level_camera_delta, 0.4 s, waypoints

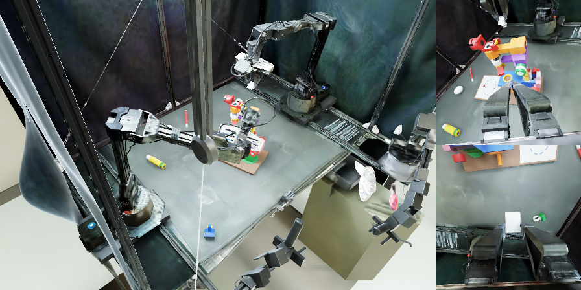R 138 742 1102, -5 100 0, -81 -4 59, 22. L 79 748 828, 14 35 93, 94 26 -24, 0. Camera 1017, 0 71 71, 100 0 0

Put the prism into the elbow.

R473468462508444503478 L500500500500500500500
